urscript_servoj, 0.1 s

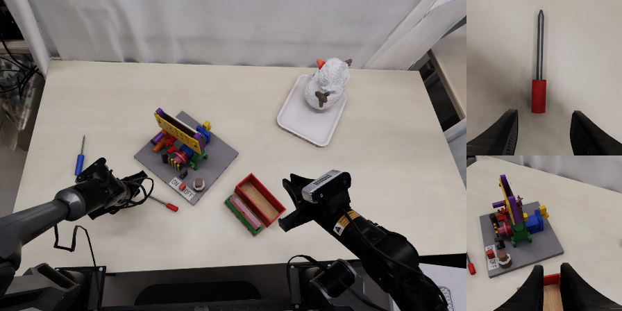R joints 33 35 -39 -1 41 1, 188 -183 309, 72 44 -54, 53 -85 1, 13. L joints -33 87 -33 18 33 -89, 226 212 63, 21 8 -97, 67 -74 8, 40. Camera -3 0 859, 41 -11 -91, -2 -99 11
servoj([0.5790, 0.6177, -0.6803, -0.0123, 0.7222, 0.0190]) # right
rq_move(223) # right
servoj([-0.5703, 1.5241, -0.5838, 0.3221, 0.5830, -1.5620]) # left
rq_move(154) # left

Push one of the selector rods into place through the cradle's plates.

servoj([0.5627, 0.6200, -0.6791, 0.0074, 0.7194, -0.0022]) # right
rq_move(225) # right
servoj([-0.5855, 1.5469, -0.5949, 0.3038, 0.6119, -1.5578]) # left
rq_move(156) # left
